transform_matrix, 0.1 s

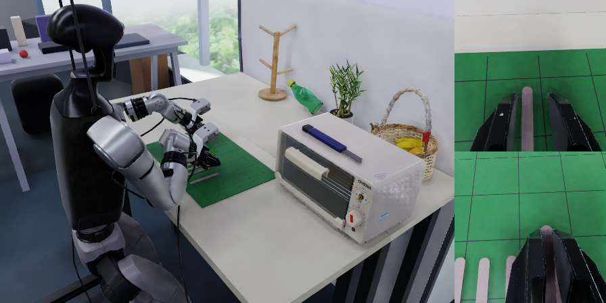R 316 7 35, 78 -4 -63, -4 -100 2, 8. L 397 190 24, 74 -5 -67, -6 -100 1, 24. Camera -168 -792 634, 47 72 -52, 84 -54 0
right matrix: 0.628 -0.037 0.778 0.316 -0.006 -0.999 -0.042 0.007 0.778 0.022 -0.627 0.035; gripper: 0.008
left matrix: 0.667 -0.056 0.743 0.397 -0.029 -0.998 -0.049 0.190 0.744 0.011 -0.668 0.024; gripper: 0.024

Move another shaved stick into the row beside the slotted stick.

right matrix: 0.611 -0.030 0.791 0.307 -0.009 -0.999 -0.031 0.012 0.791 0.012 -0.611 0.038; gripper: 0.000
left matrix: 0.660 -0.048 0.750 0.399 -0.026 -0.999 -0.041 0.193 0.751 0.008 -0.661 0.028
